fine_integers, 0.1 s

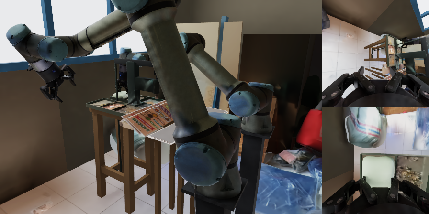R 874 -290 16, 12 -1 -99, -99 2 -12, 71. L 659 301 181, 14 -61 -78, -8 -79 61, 87. Camera -206 924 421, 52 -81 -29, -84 -54 0
87391,-28952,1602,-21348,21888,-1331,7075,65942,30107,18102,24720,-365,2141,8729

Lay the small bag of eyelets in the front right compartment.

86108,-28981,5566,-21332,21872,-1374,3023,65944,30109,18102,24721,-367,2142,8750
